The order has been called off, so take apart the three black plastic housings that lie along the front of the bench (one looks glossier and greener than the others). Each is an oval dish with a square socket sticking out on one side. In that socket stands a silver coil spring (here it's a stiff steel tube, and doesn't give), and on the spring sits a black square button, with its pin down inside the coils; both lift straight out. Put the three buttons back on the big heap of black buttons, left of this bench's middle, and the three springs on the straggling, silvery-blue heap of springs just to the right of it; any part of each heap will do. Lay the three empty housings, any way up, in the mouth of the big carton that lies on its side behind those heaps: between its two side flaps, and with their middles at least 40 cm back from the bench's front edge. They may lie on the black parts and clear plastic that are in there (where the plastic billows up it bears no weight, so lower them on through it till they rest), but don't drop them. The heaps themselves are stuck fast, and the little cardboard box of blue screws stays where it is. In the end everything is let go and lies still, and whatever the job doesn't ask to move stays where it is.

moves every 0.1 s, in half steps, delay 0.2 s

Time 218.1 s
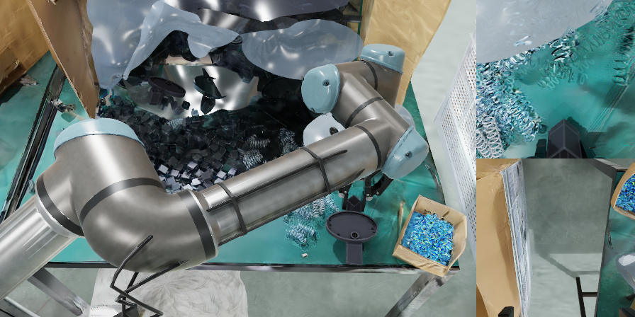C556 R638610339503588547400501506087 L549700355492588453599501484033

L500460500
L498472501
L498480501
L498486501
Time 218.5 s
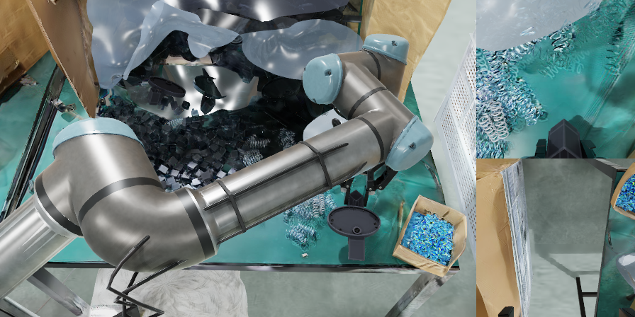C556 R638610339503588547400501506087 L549696355492588453599501484033

L501488502
L501490502
L501492502
L501494502
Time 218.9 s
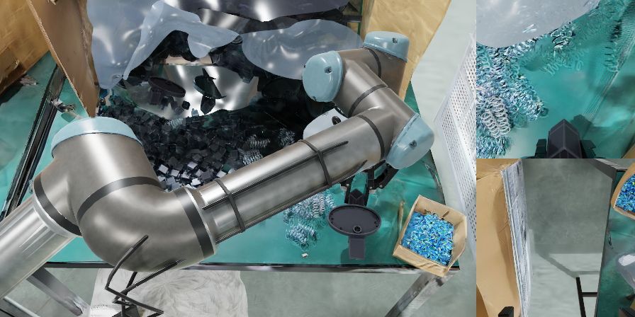C556 R638610339503588547400501506087 L549695355492588453599501484033

L498496501
hold
hold
hold
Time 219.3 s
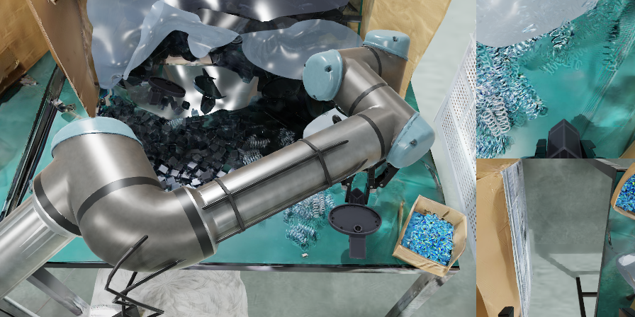C556 R638610339503588547400501506087 L549694355492588453599501484033

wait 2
L500498503
L497496508503494500490
L493494516504486502490
L488490529508476503490
L480484541511464504490
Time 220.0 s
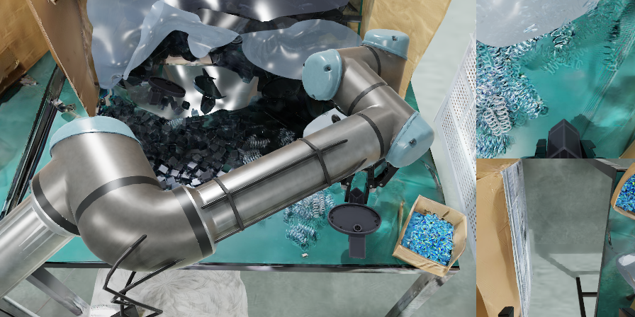C556 R638610339503588547400501506087 L549694355492588454599500485033

L472480550512454505490
L463474561515444505490
L454470566516436507490
L443468572516428507490
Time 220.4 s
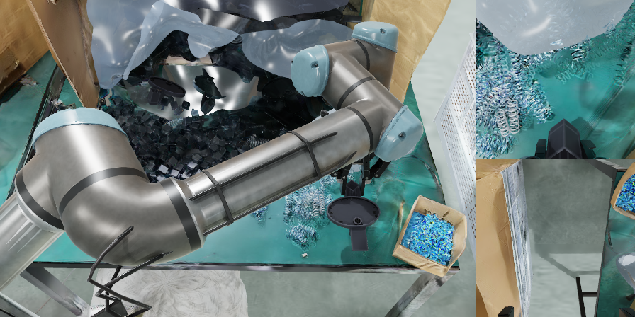C556 R638610339503588547400501506087 L546691360498590457600503501033

L433464576516420507490
L423462576515412505490
L412460575515406503490
L402458573514402501490
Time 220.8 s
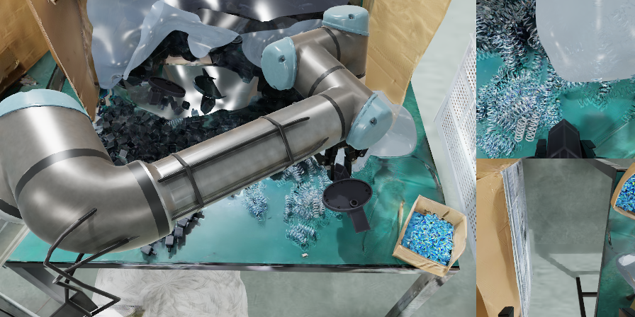C556 R638610339503588547400501506087 L539687369507593465595504531033

L392458568513398500490
L383458563509398498490
L376458555507396496490
L370460548505398493490
